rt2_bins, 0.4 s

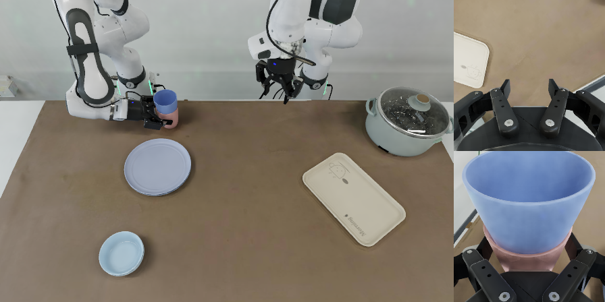R 281 -208 57, -22 89 -39, 97 24 0, 87. L 407 144 275, -1 6 -100, -61 -79 -4, 64. Camera 1036 -37 902, -57 4 -82, 3 100 3

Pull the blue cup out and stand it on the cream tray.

0 128 128 128 127 128 128 154 112 93 124 128 127 109 96
